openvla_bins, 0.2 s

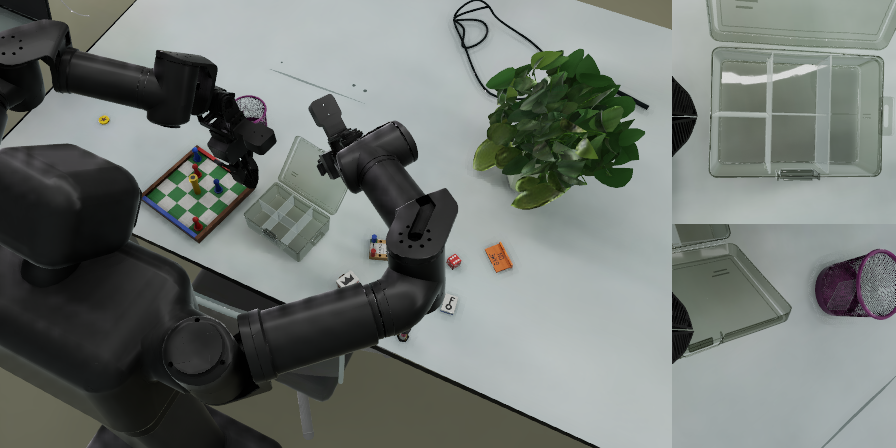R -18 -134 1361, -28 -4 96, 84 -49 22, 0. L -188 -92 1376, 20 63 75, -61 68 -41, 0. Camera 1236, 0 -51 -86

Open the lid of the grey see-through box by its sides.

125 132 118 128 128 128 0 128 128 128 128 128 128 37
